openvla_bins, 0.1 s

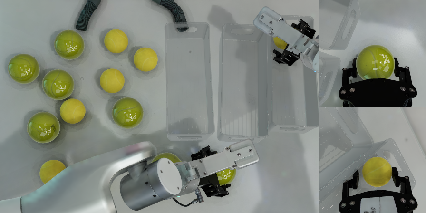R 291 -149 906, -8 -34 94, 53 -81 -25, 62. L 120 132 827, 54 4 84, 35 90 -27, 63. Camera 867, -1 -28 -96

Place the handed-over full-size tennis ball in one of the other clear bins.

126 132 113 127 123 122 254 127 124 116 125 132 126 177
